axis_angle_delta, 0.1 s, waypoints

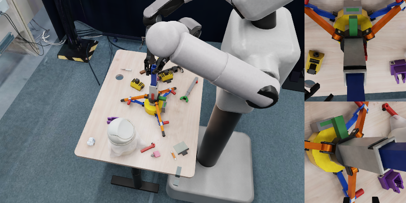R 394 -148 212, -4 60 -80, 34 76 56, 26. L 353 -80 311, 50 -2 -87, 5 100 0, 26. Camera 214 696 1121, 11 -59 -80, -98 -19 0

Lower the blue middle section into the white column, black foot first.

right position: -0.1 0.0 0.0; rotation: -0.62 -0.74 -0.26 0.5; gripper: 2.6
left position: 0.0 -0.1 -0.7; rotation: -0.28 0.04 0.96 0.3; gripper: 1.4
